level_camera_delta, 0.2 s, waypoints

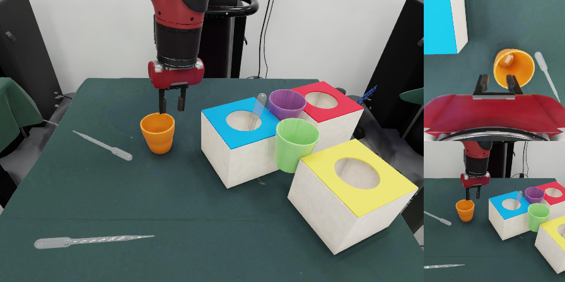R -73 349 504, -10 99 -6, -89 -12 -43, 28. Camera 458, 2 66 75, 100 -2 0

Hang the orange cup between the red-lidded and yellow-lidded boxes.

R498506500500501500501
